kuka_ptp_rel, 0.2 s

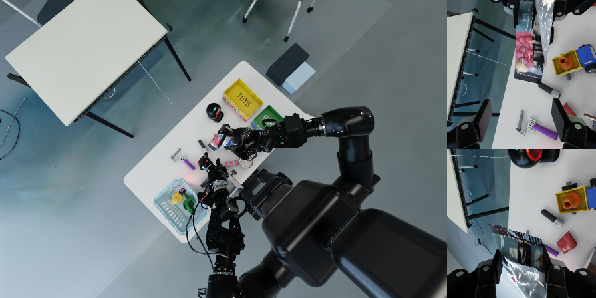R joints 116 -18 -23 85 -117 31 16, 487 -32 311, 59 29 -76, -77 -11 -63, 45. L joints -137 28 48 -109 -98 14 -6, 445 84 344, 65 -34 -68, -76 -25 -60, 70. Camera 385 66 1047, 7 -7 -100, -71 -71 0

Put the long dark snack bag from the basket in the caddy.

R: PTP_REL {A1 0.81, A2 1.46, A3 -0.09, A4 -0.69, A5 -1.07, A6 -0.93, A7 0.60}
R: GRIP(41.5)
L: GRIP(70.7)
